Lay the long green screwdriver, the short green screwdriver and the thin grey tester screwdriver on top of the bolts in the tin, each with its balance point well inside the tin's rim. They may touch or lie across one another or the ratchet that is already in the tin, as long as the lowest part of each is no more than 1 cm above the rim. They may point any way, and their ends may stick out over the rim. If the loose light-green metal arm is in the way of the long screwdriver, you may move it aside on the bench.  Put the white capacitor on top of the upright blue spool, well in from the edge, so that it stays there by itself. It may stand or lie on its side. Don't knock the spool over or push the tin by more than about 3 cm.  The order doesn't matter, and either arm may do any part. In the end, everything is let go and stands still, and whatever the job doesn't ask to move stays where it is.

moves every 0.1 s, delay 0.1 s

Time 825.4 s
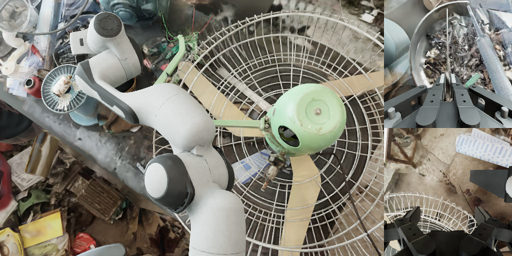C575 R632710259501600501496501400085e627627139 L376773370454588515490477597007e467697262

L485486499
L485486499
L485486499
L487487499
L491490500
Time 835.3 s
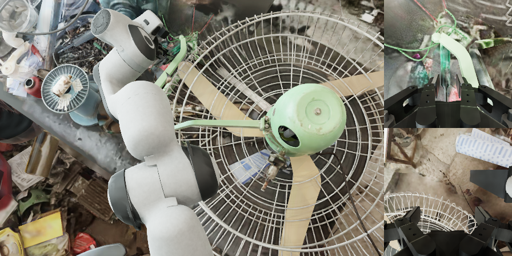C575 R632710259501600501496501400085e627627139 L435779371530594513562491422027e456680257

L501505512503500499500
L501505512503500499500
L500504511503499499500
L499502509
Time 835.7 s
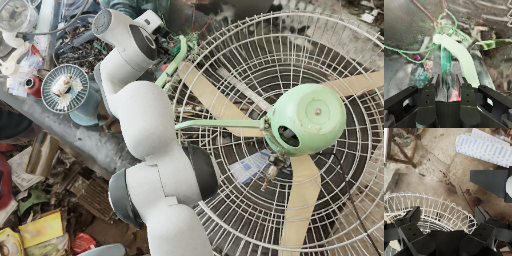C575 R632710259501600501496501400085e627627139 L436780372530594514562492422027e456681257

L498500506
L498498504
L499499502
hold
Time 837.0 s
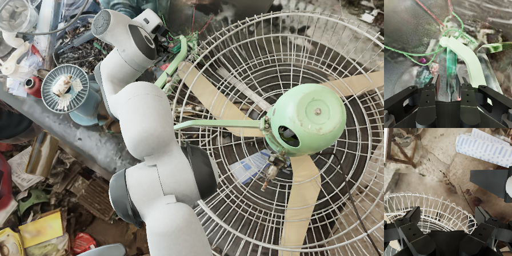C575 R632710259501600501496501400085e627627139 L435781375531594516563493423027e456683258

L501499498500501500473
L501499498500501500475
L500499498499501500484
L500499498499501500484
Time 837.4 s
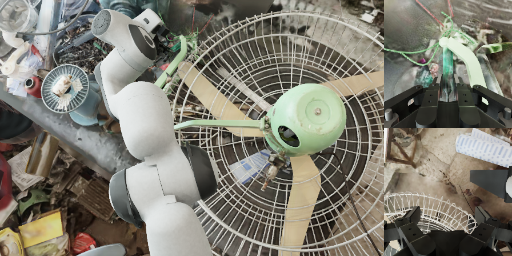C575 R632710259501600501496501400085e627627139 L435781375531594516563493423015e456683258

L500499498499501500484
L500499498
L500499498
L500499498
hold
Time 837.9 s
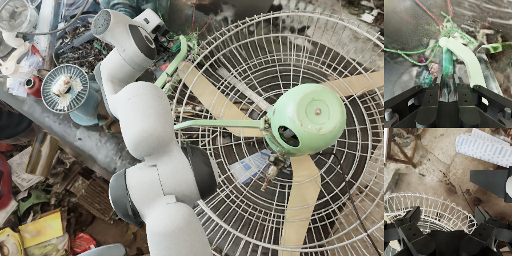C575 R632710259501600501496501400085e627627139 L436781374531594516563493422015e456683258

hold
hold
hold
hold
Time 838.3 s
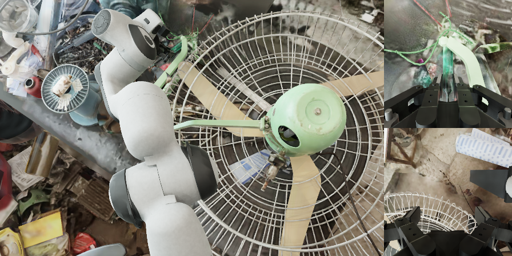C575 R632710259501600501496501400085e627627139 L436781374532594515562492422015e456683258

L498499500
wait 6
L496500497
L492500494
L485499488
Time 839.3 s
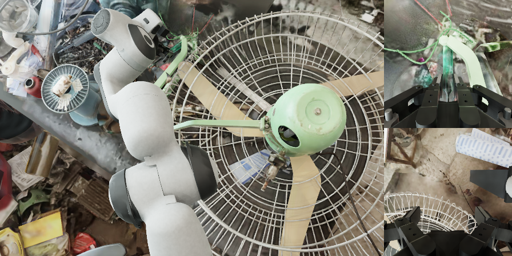C575 R632710259501600501496501400085e627627139 L435781374531594515562492422015e455683258

L479498482
L474494479500494499490
L471489477500489498490
L472481482500478498490
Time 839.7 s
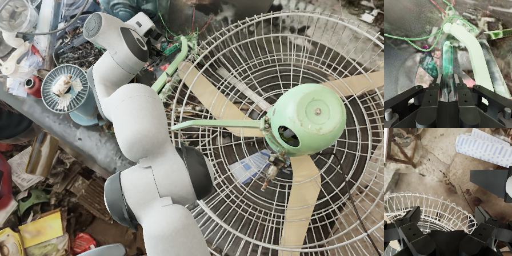C575 R632710259501600501496501400085e627627139 L428780371530594515563492423015e453681257

L475475488501468497490
L477470493500458497490
L479468495500452496490
L480470494500449496490
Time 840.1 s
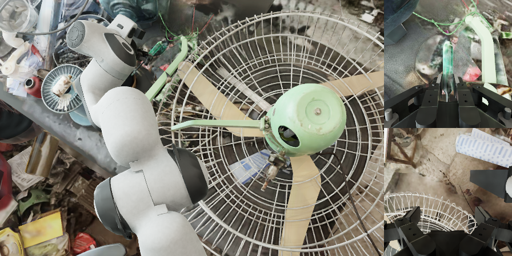C575 R632710259501600501496501400085e627627139 L418773369526594523582491443015e452673254

L480472493500447496490
L479476492501446496490
L478479492501445496490
L477482493502445496490
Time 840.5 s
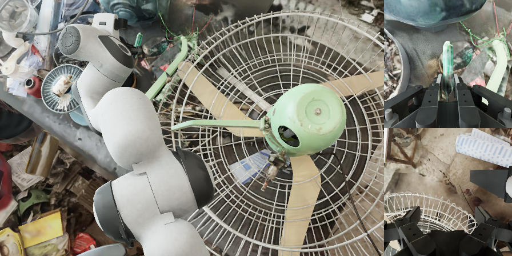C575 R632710259501600501496501400085e627627139 L410764369515593534599489489015e456665252

L476485495502445496490
L474487498503446497490
L473489501503446497490
L470492505504446497490
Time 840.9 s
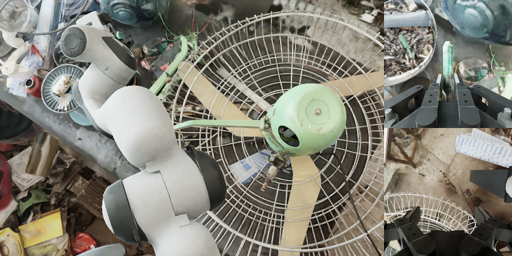C575 R632710259501600501496501400085e627627139 L402758369499593537591486539015e462662251

L467496509504445498490
L463501512504447499490
L461504515504448501490
L462507515504453501490
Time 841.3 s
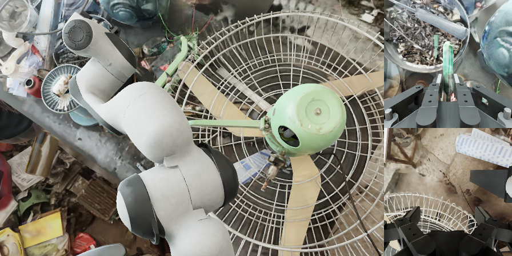C575 R632710259501600501496501400085e627627139 L394754369483592535559481579015e467665254

L463509514504456501490
L465513512504462501490
L466515510504466501490
L471522510503473501490
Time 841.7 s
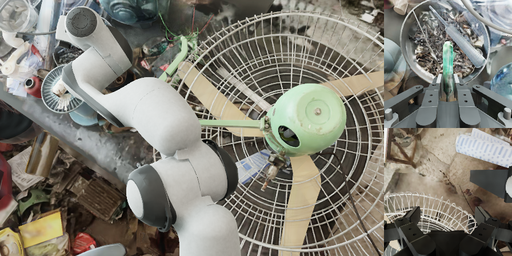C575 R632710259501600501496501400085e627627139 L385754371471592527522478595015e467674257

L475528509503479501490
L481530509502486502490
L485529508502491502490
L489524507501495502490
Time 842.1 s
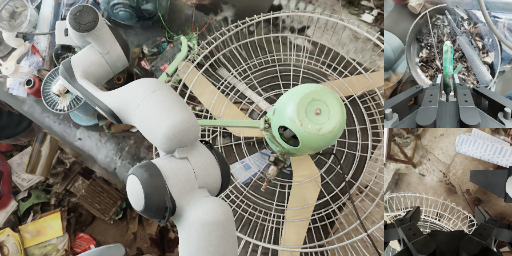C575 R632710259501600501496501400085e627627139 L379760372467592523504477597015e464683259

L492519507501496502490
L492514506502497501490
L493511505502497501490
L493508504502497501490
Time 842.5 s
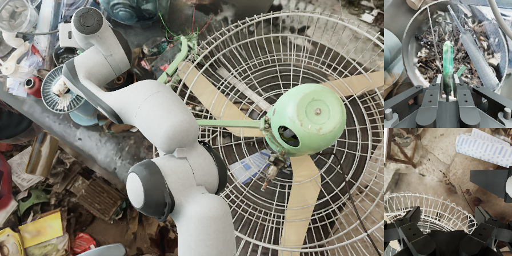C575 R632710259501600501496501400085e627627139 L379765372466591522503478597015e462687260

L493506504502497501490
L494505504502497501490
L494505504502497501490
L494505504502497501490
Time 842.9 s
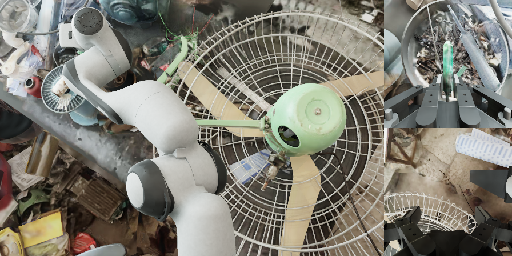C575 R632710259501600501496501400085e627627139 L378765373466591522502478597015e462688260

L494505503
L495504502
L497502502
L499499502
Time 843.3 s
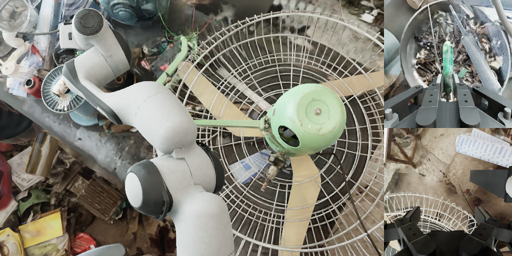C575 R632710259501600501496501400085e627627139 L377767373465591522500477597015e461690260

L500498502
L500497501
hold
hold
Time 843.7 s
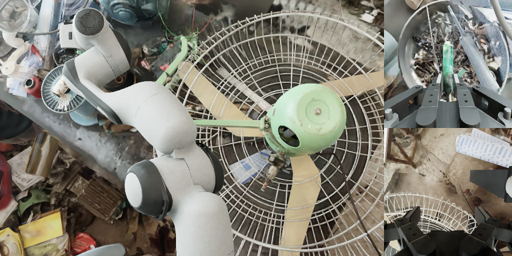C575 R632710259501600501496501400085e627627139 L377767374464591522500476597015e460691260

hold
hold
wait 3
L500501498500500500514
L500501498500500500512
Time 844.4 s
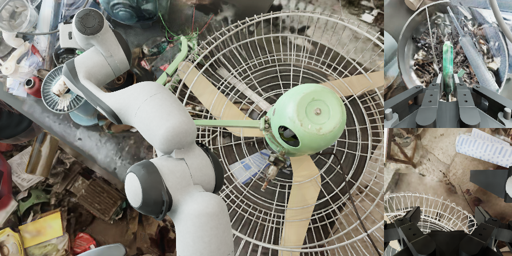C575 R632710259501600501496501400085e627627139 L377767374464591523500476597015e460691260

L501501498500500500512
L501501499499500499506
L502500499
L502500499
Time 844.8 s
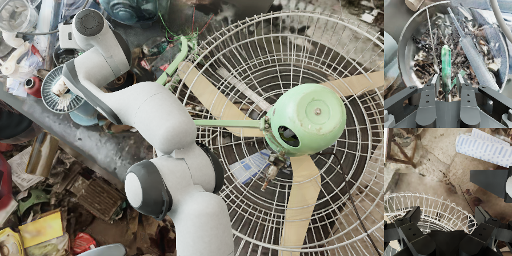C575 R632710259501600501496501400085e627627139 L376767374464590523500476597028e460691260

L502500499
L502500499
L502500499
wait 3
L501498501
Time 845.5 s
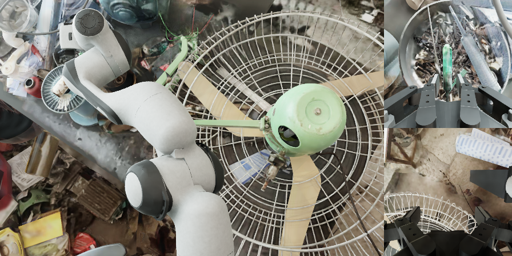C575 R632710259501600501496501400085e627627139 L377767373464591522500476597028e461691260

L502493500
L504488499
L509480496
L514473493
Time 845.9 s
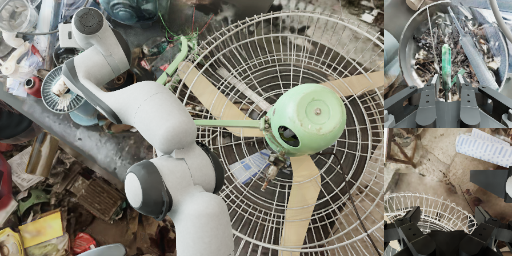C575 R632710259501600501496501400085e627627139 L377765374465591522500476597028e461689260

L525465488499498501500
L534459483499496501500
L536456474499497501500
L534455464
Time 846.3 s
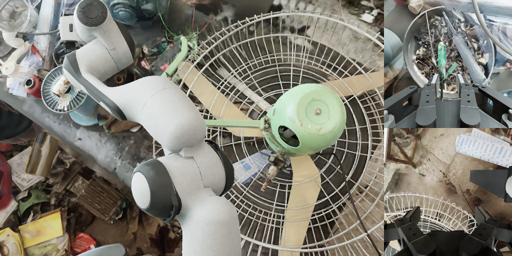C575 R632710259501600501496501400085e627627139 L383755374463590523500476597028e468681259

L526460458500499498500
L518465455500500497500
L512475461501502497500
L508483468
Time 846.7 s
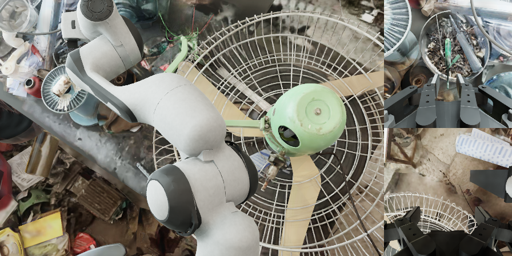C575 R632710259501600501496501400085e627627139 L391741366463590521499477597028e478667255

L506493478
L504499486
L502503492
L500503495
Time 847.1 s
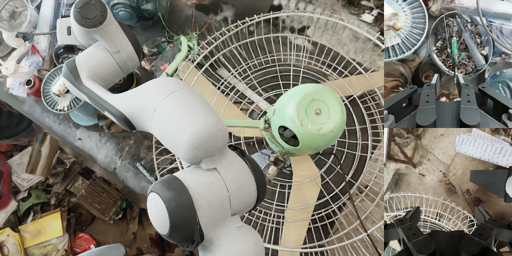C575 R632710259501600501496501400085e627627139 L393737360466591521499477597028e481660251

L499502497
L499501498
hold
hold
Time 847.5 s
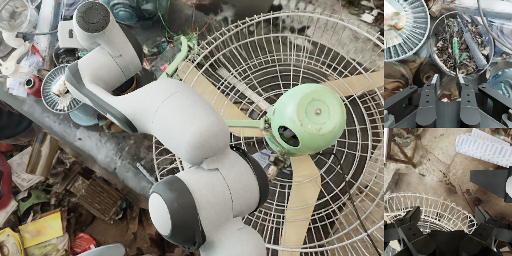C575 R632710259501600501496501400085e627627139 L393738359464591522500476597028e482659251

hold
hold
hold
hold
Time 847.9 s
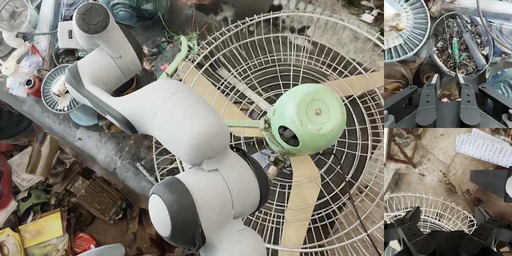C575 R632710259501600501496501400085e627627139 L393738359465591523501476597028e482658250

hold
hold
hold
hold
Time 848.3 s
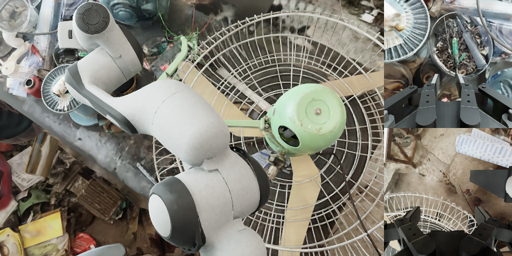C575 R632710259501600501496501400085e627627139 L393738359465591523501476597028e482658250

hold
hold
hold
hold
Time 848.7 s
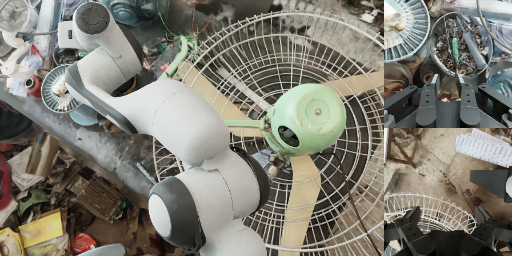C575 R632710259501600501496501400085e627627139 L393738359465591523501476597028e482658250

hold
hold
hold
hold
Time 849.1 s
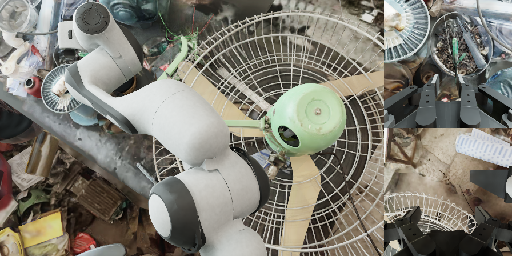C575 R632710259501600501496501400085e627627139 L393738359465591523501476597028e482658250

done
